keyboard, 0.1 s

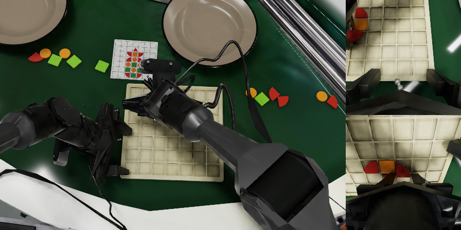R 19 842 346, -1 95 32, -100 -2 3, 24. L -60 844 245, 51 86 1, -3 3 -100, 76. Camera 865, 5 93 36, 100 -5 0

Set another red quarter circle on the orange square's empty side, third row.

R> f1 s3 x12 L> r1
